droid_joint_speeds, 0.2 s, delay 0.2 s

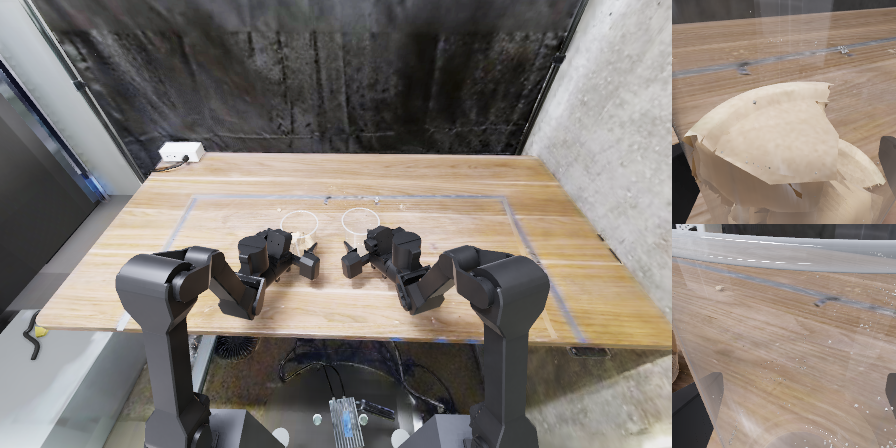R joints 19 120 43 64 -15 -3, 452 -43 60, 80 56 -21, 57 -82 -1, 73. L joints -12 117 36 68 16 2, 445 107 56, 86 -47 -22, -47 -88 2, 73. Camera -50 -1 642, 69 2 -72, 2 -100 -1

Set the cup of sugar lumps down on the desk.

[0.00, 0.00, 0.00, 0.00, 0.00, 0.00, 0.17, 0.00, 0.00, 0.00, 0.00, 0.00, 0.00, 0.17]
